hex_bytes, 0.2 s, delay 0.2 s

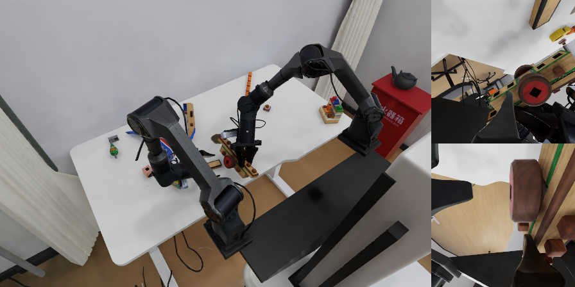R 107 817 591, -4 78 -62, 77 42 48, 31. L -10 820 579, 73 48 48, -24 -48 84, 72. Camera 932, 0 77 64, 100 0 0

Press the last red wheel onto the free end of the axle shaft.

7EC90A81378F7F1870FFF7FB7FE7FF8008008006C4
